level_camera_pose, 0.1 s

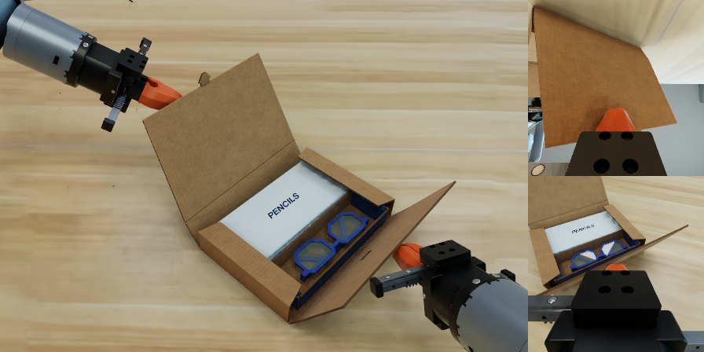R 142 419 288, -25 53 81, 96 0 29, 0. L -106 375 481, 87 48 -8, 8 1 100, 0. Camera 521, -1 72 69, 100 1 0
R536605322475553581596500529000 L473594370587548492508501600000

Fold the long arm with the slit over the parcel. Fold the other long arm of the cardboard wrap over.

R534603324475552582596500529000 L476592367587548492509500600000
